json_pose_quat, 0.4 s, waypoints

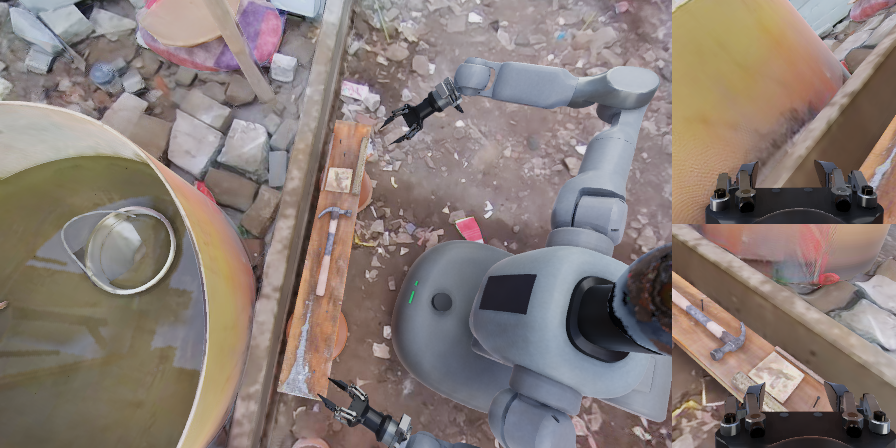R 491 -392 430, 55 56 -62, 80 -56 21, 59. L 338 382 389, 98 -8 -20, -19 -74 -65, 56. Camera 400 183 1422, 11 -23 -97, -90 -43 0
{"right": {"position": [0.491, -0.392, 0.430], "rotation": [0.113, -0.778, -0.453, -0.420], "gripper": 0.059}, "left": {"position": [0.338, 0.382, 0.389], "rotation": [0.199, -0.713, 0.301, -0.601], "gripper": 0.056}}

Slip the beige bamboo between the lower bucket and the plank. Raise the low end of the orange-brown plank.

{"right": {"position": [0.531, -0.426, 0.367], "rotation": [0.113, -0.724, -0.623, -0.274], "gripper": 0.058}, "left": {"position": [0.293, 0.408, 0.291], "rotation": [0.343, -0.643, 0.384, -0.567]}}
